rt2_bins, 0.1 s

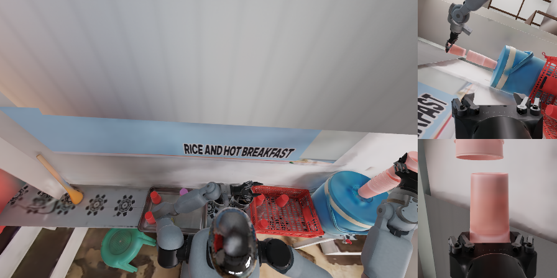R 329 -824 766, 75 -60 26, 64 77 -5, 76. L 315 -247 411, 7 -100 4, -37 -6 -93, 80. Camera -77 78 1312, 65 0 -76, 3 -100 3

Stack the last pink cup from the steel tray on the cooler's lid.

0 129 124 125 129 129 128 168 128 128 128 128 128 128 54
